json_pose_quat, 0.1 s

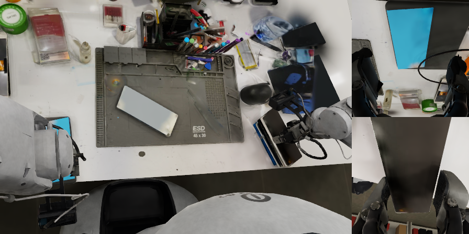R 278 -382 63, 0 0 -100, 42 -91 0, 61. L 210 272 124, 0 0 -100, -9 100 0, 89. Camera 154 199 856, 22 -28 -93, -6 -96 28
{"right": {"position": [0.278, -0.382, 0.063], "rotation": [0.002, -0.976, -0.216, 0.000], "gripper": 0.061}, "left": {"position": [0.210, 0.272, 0.124], "rotation": [0.002, -0.046, 0.999, -0.001], "gripper": 0.089}}

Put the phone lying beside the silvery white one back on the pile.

{"right": {"position": [0.278, -0.383, 0.058], "rotation": [0.001, -0.976, -0.216, 0.000], "gripper": 0.045}, "left": {"gripper": 0.090}}
